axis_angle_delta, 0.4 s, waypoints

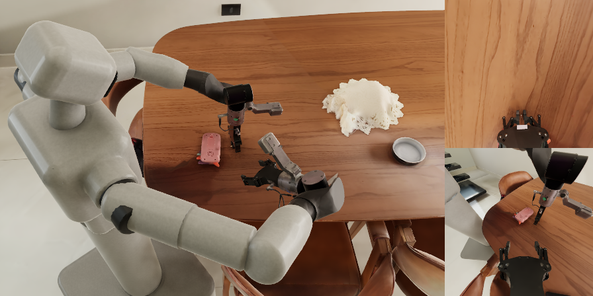R 393 -191 155, -7 82 -57, 100 8 1, 69. L 482 6 9, -1 0 -100, -38 -92 0, 11. Camera -85 -644 1162, 37 46 -81, 78 -62 0

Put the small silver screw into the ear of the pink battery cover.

right position: 0.0 0.0 0.0; gripper: 7.1
left position: 0.0 0.0 -0.1; gripper: 0.0
